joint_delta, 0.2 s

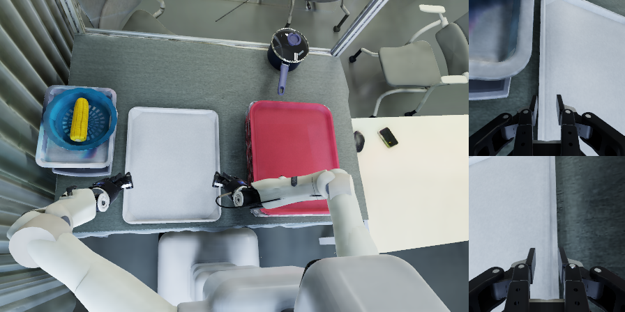R joints -69 -4 122 -85 -71 33 -38, 397 24 56, 57 27 -77, -1 -94 -34, 29. L joints -73 51 -143 -79 40 -12 14, 399 364 54, 57 -29 -77, -1 -94 35, 30. Camera 151 201 1140, 28 -20 -94, -5 -98 19

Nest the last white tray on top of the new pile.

R509505506516507493505501 L514492504516503494506501
